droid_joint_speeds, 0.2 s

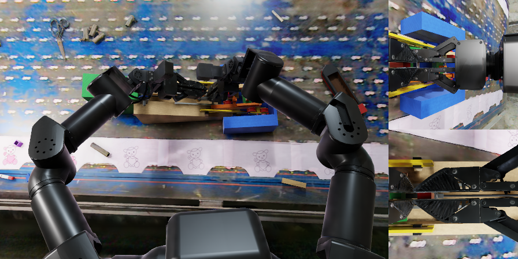R joints -78 -20 92 -67 -30 32 54, 530 5 89, -3 41 -91, 100 5 -1, 9. L joints -73 40 -97 -69 56 -5 -47, 529 33 144, 5 -85 -53, -100 -6 -1, 7. Camera 153 -7 1102, 24 7 -97, 1 -100 -7

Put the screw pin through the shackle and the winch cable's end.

[0.00, 0.00, 0.00, 0.00, 0.00, 0.00, 0.00, 1.00, 0.03, -0.01, -0.01, 0.04, -0.01, -0.04, -0.01, 1.00]
